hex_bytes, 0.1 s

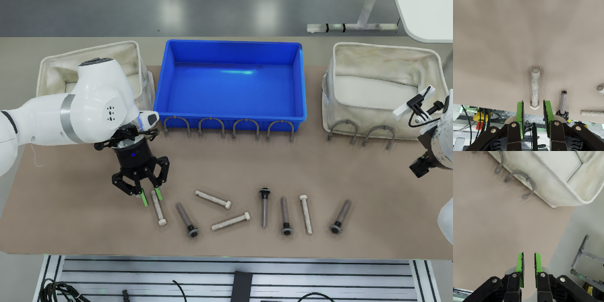R 416 663 360, 24 89 39, 79 -41 45, 16. L -199 806 332, 18 88 -45, 93 0 38, 28. Camera 853, -2 87 49, 100 2 0

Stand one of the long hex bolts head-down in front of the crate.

800800800800800800CDF80480680A7FE806804ACB
